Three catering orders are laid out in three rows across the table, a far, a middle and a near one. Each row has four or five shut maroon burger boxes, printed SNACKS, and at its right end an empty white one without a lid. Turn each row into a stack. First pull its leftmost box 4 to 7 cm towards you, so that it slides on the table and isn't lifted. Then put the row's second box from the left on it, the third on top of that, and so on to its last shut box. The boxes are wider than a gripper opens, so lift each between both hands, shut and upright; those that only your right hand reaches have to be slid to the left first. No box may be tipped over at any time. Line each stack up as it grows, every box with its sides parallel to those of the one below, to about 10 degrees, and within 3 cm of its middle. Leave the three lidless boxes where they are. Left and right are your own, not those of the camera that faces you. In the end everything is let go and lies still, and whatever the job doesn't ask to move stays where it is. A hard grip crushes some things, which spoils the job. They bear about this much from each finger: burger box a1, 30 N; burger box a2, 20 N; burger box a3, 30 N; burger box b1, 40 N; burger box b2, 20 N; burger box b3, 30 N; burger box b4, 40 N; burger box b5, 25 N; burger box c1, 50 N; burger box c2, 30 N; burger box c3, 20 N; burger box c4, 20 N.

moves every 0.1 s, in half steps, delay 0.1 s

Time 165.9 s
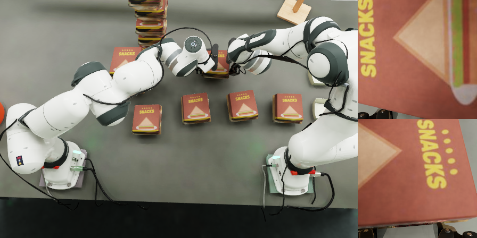C571 R565802425465592517517488598065e616656347 L530802430518594531496532405040e437695337

R484484494 L514478496
R484496496 L512488496
R482500496 L512490496
R482500498 L512490496
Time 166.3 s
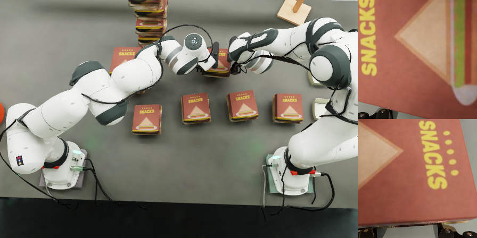C571 R565799424466592517517488598065e616654345 L531799430518594530496532405040e436694337

R484500498 L512490496
R484498500 L512490496
R484498500 L512490496
R484498500 L510492496
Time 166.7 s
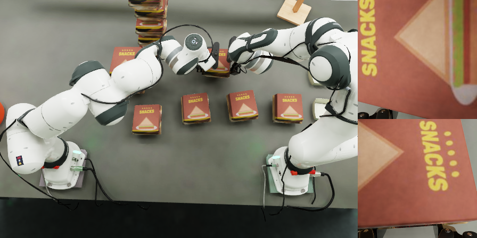C571 R565799424466592517517488598065e615654344 L531799430518593531494532405040e436694337

R484498500 L510494498
R484498500 L510494498
R484498500 L510494498
R484498500 L510494498
R484498500 L510494498
R484498500 L510494498
R484498500 L510494498
R484498500 L510494498
R484498500 L510494498
R474486499 L500482494
R464474497 L492470492
R440444490 L466440485
R418416484 L443412480502498496500
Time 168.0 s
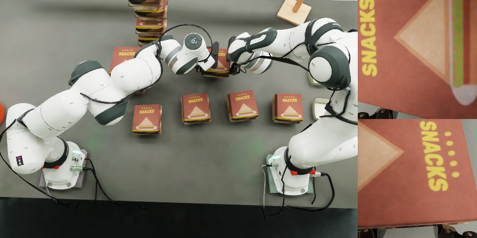C571 R564798424466593517517489598065e615653343 L529798430517594530494532405040e435691336

R395390479 L423384470502498496500
R383374471500496504500 L411368462504498494500
R377368467500496504500 L405362457504498494500
R377368465500496504500 L405362455504496492500
